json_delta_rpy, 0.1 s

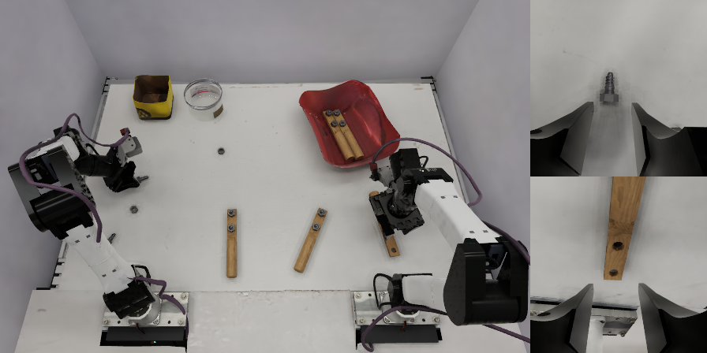R 173 -317 77, 10 -3 -99, 29 -96 6, 48. L 360 393 41, 34 -61 -71, -87 -50 1, 42. Camera -164 18 978, 49 0 -87, -1 -100 0

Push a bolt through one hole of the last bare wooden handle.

{"right": {"position": {"x": -0.1, "y": -1.4, "z": -2.6}, "rotation": {"roll": 0.2, "pitch": 0.0, "yaw": -0.8}, "grip": 0.52}, "left": {"grip": 0.47}}
